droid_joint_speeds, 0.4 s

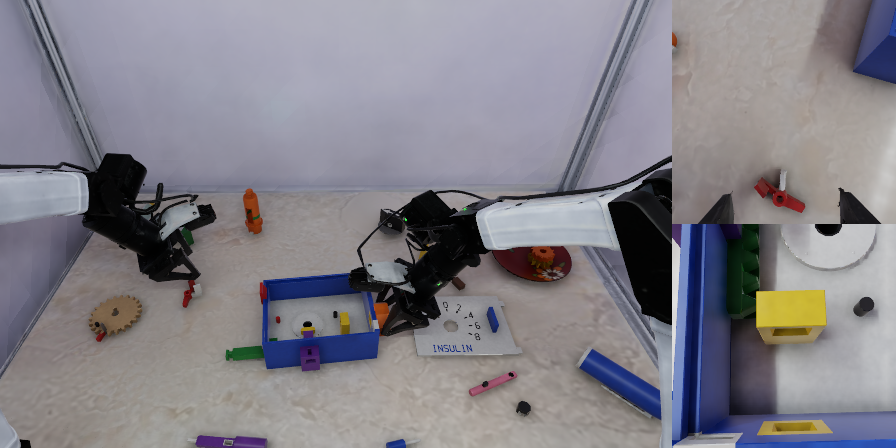R joints 35 116 80 -35 -29 -55, 306 -73 61, -7 56 -82, 99 11 -1, 54. L joints -6 106 75 -38 27 54, 403 279 98, 25 -49 -83, -90 -42 -2, 57. Camera -169 10 665, 77 0 -64, 0 -100 0

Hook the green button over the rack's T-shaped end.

[0.00, 0.00, 0.00, 0.00, 0.00, 0.00, 0.47, 0.18, 0.36, 0.48, -0.09, -0.05, -0.10, 0.39]
